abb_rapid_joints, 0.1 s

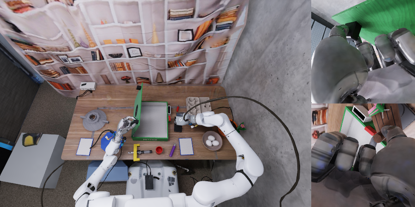R joints 11 -77 -64 -106 -61 57 1, 525 -223 219, 52 -18 -84, -27 -96 3, 16, tips -46 -150 229, -45 -173 229, -19 -137 132, 1 -142 128, 18 -151 119. L joints 54 41 34 -93 -50 -50 -11, 468 107 332, -6 -94 34, 100 -6 0, 16, tips -75 152 219, -76 177 220, -42 139 132, -21 145 131, -2 149 119. Camera 58 -13 1304, 49 -2 -87, -1 -100 1
T_ROB_R: MoveAbsJ [10.6,-77.1,-64.0,-106.1,-61.0,56.6,1.0], vmax, fine, tool0;
T_ROB_R: g_MoveTo 16.0;
T_ROB_R: Set_thumb [-46.5,-150.5,228.9];
T_ROB_R: Set_index [-44.9,-173.3,228.6];
T_ROB_R: Set_middle [-18.9,-137.5,131.6];
T_ROB_R: Set_ring [0.7,-142.0,128.1];
T_ROB_R: Set_little [17.8,-150.9,119.1];
T_ROB_L: MoveAbsJ [54.4,41.4,34.4,-92.9,-49.9,-49.9,-11.0], vmax, fine, tool0;
T_ROB_L: g_MoveTo 15.6;
T_ROB_L: Set_thumb [-75.3,151.9,219.4];
T_ROB_L: Set_index [-76.4,177.5,220.4];
T_ROB_L: Set_middle [-41.8,139.3,131.8];
T_ROB_L: Set_ring [-20.7,144.7,131.3];
T_ROB_L: Set_little [-1.6,149.0,119.1];

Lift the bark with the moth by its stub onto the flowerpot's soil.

T_ROB_R: MoveAbsJ [11.6,-77.2,-62.8,-98.8,-69.0,61.5,-8.8], vmax, fine, tool0;
T_ROB_R: g_MoveTo 0.0;
T_ROB_R: Set_middle [-19.0,-137.5,131.5];
T_ROB_L: g_MoveTo 0.0;
T_ROB_L: Set_thumb [-75.2,152.1,219.3];
T_ROB_L: Set_index [-76.2,176.9,220.2];
